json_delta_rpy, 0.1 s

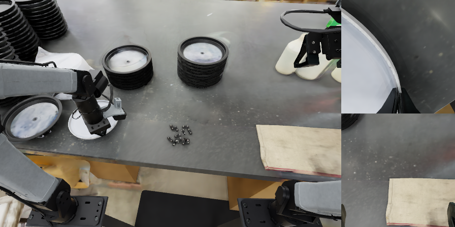R 280 -352 317, 47 -2 -88, -3 -100 1, 98. L 251 259 31, -7 2 -100, -81 -58 4, 4. Camera -68 -8 577, 60 2 -80, 2 -100 -2

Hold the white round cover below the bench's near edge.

{"left": {"position": {"x": 0.8, "y": -0.1, "z": 0.8}, "rotation": {"roll": -0.1, "pitch": -0.2, "yaw": 0.0}, "grip": 0.00}}
